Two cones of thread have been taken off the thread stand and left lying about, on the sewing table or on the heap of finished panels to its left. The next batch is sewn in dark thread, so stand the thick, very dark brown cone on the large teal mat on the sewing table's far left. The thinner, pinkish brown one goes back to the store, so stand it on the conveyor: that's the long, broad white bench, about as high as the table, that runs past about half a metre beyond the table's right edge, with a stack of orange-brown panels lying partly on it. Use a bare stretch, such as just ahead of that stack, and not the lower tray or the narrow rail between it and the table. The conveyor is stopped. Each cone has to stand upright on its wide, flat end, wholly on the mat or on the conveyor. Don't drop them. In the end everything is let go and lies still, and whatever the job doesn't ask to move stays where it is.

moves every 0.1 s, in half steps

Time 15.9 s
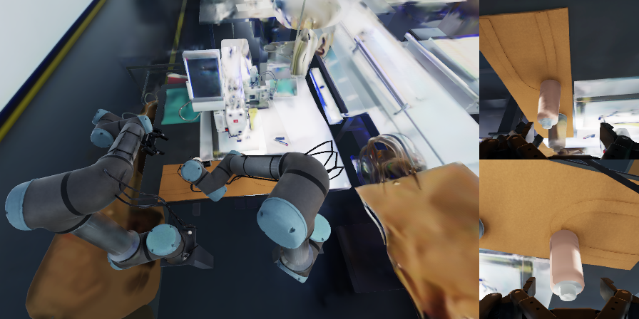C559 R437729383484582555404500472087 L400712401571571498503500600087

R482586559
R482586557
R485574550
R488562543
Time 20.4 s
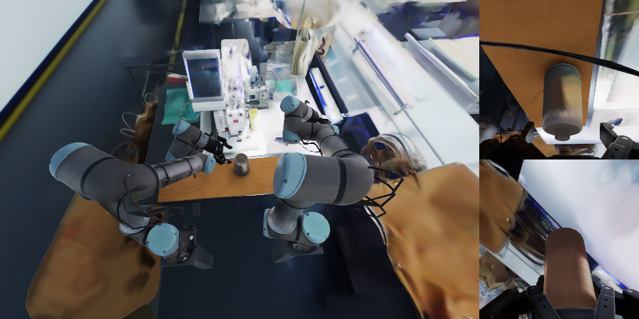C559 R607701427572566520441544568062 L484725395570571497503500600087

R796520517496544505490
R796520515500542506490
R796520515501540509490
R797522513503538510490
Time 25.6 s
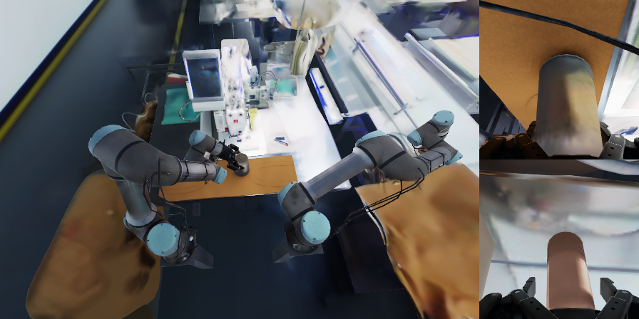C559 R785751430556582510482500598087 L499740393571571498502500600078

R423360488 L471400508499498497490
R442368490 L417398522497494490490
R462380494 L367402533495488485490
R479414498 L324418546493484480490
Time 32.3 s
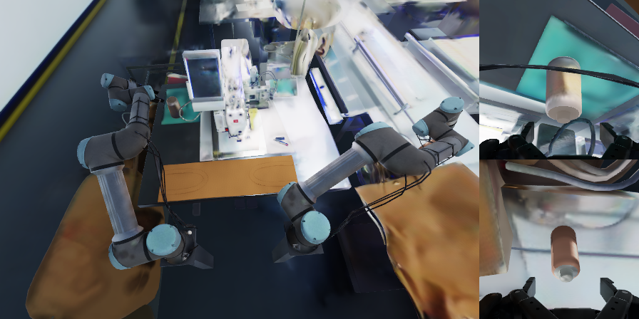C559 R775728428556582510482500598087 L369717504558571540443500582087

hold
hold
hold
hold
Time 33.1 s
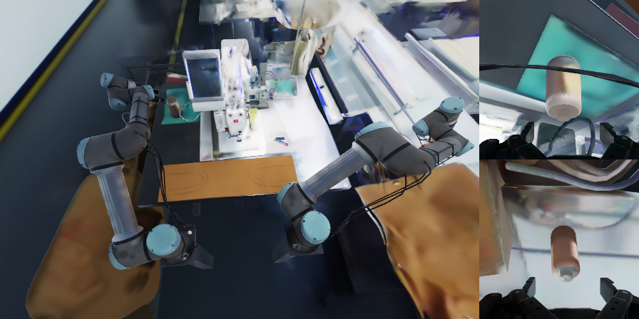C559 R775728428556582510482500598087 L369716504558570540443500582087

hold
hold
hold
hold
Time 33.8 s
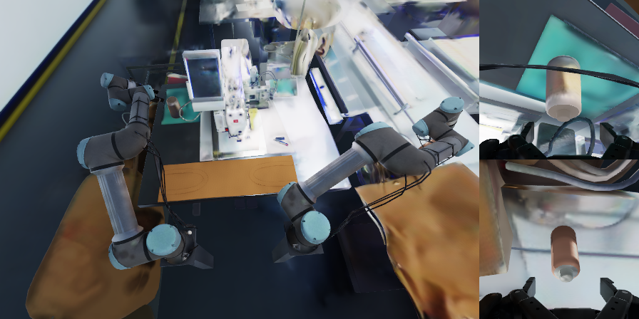C559 R775728428556582510482500598087 L369717504558570540443500582087

done
